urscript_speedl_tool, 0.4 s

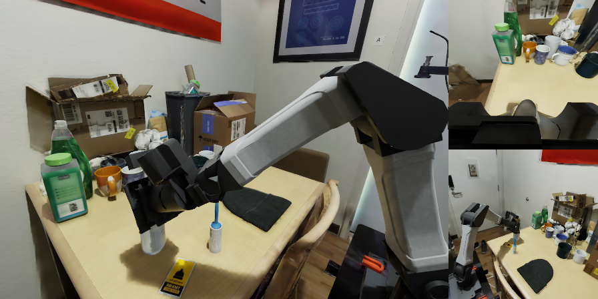R -156 315 387, -64 51 57, 66 -1 75, 53. Camera 425, 2 33 95, 100 -5 0

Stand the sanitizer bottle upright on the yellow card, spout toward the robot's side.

speedl(in_tool([-0.056, 0.003, -0.094, 0.36, -0.01, -0.21]), a=5)
rq_move(211)
